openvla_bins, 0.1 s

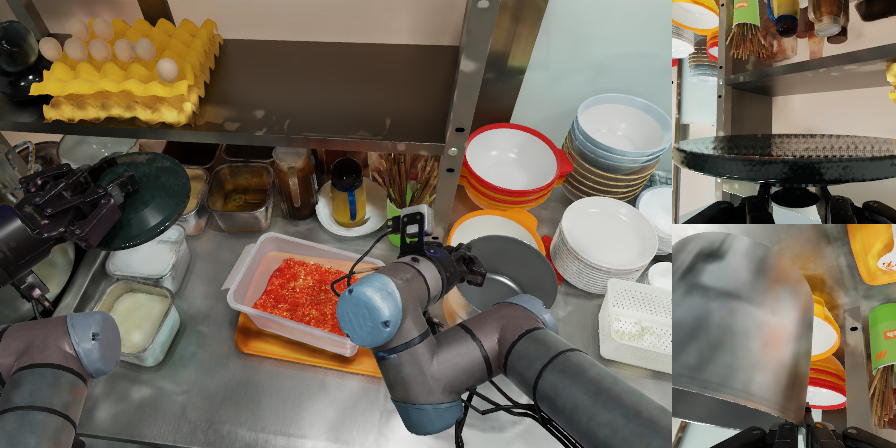R 209 45 791, 57 -19 80, -80 -34 49, 7. L -271 -63 592, 64 -59 48, -76 -49 42, 38. Camera 957, -5 -60 -80

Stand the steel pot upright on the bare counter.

136 139 134 129 131 132 0 128 128 128 128 128 128 1
